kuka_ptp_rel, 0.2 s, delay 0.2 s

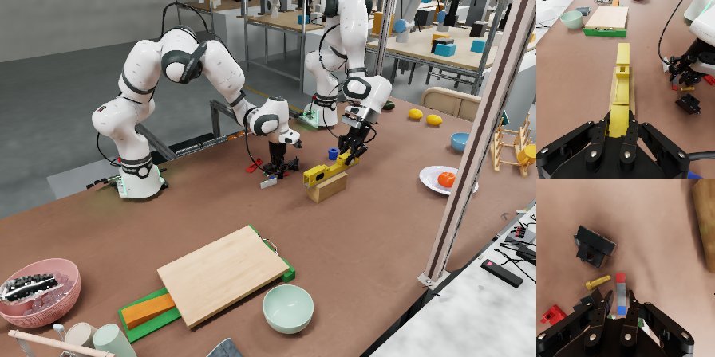R joints 29 35 33 -121 -36 149 15, 247 -13 12, 1 2 -100, 96 -27 0, 35. L joints -27 17 -7 -130 -66 152 114, 463 155 118, 1 -57 -82, -100 -1 -1, 33. Camera 1270 -850 857, -67 51 -55, 61 79 -1

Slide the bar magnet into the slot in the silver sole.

R: PTP_REL {A1 -0.67, A2 0.08, A3 0.62, A4 0.08, A5 0.75, A6 -0.43, A7 -0.83}
R: GRIP(0.3)
L: GRIP(0.2)
